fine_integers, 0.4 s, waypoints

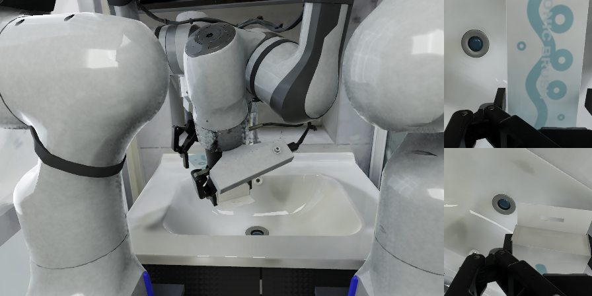R 275 36 65, 43 -2 -90, -44 87 -23, 77. L 399 109 78, -10 -2 -99, -45 89 3, 88. Camera -305 -6 375, 94 9 -34, 8 -100 -5
27489,3647,6533,-6842,26261,-1845,7665,39950,10871,7817,7122,-29520,-41,8849

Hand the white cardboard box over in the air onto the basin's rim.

27493,3649,6527,-6842,26262,-1845,3636,40321,10728,7159,7249,-29661,251,8446
